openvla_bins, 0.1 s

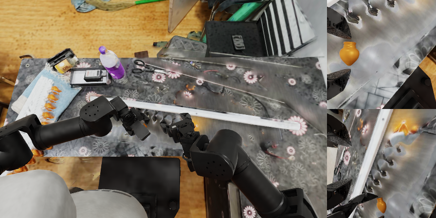R 40 38 726, -19 -29 94, -94 34 -9, 67. L -112 96 846, 19 40 90, -74 66 -14, 62. Camera 854, 0 -26 -96

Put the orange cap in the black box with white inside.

128 128 128 128 128 128 188 128 128 128 127 128 128 61
